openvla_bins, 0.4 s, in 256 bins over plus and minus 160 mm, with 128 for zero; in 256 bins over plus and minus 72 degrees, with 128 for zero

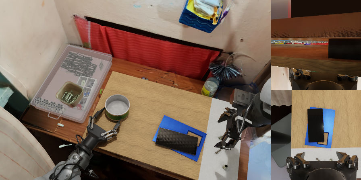R 271 145 740, -16 45 88, 30 -82 48, 89. L -92 96 909, 54 -70 48, -84 -46 27, 85. Camera 896, 0 -51 -86

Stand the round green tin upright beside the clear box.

128 128 128 128 128 128 255 129 128 128 128 128 128 132
